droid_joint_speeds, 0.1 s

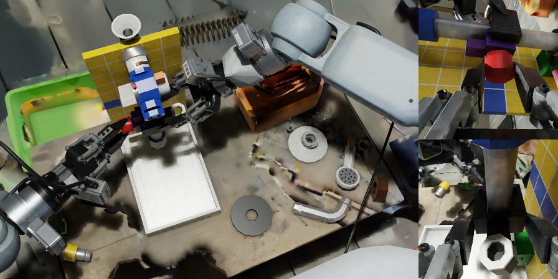R joints -19 43 -23 87 35 -13 -59, 489 -35 171, 6 87 -50, 100 -7 0, 50. L joints 28 -33 38 -93 35 -27 -17, 490 33 172, 42 -90 -10, -18 3 -98, 29. Camera 100 30 984, 35 -15 -92, -39 -92 0

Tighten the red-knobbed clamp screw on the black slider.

[0.00, 0.00, 0.00, 0.00, 0.00, 0.00, 0.00, 0.92, 0.13, -0.14, 0.00, 0.23, 0.78, 0.24, -0.75, 1.00]
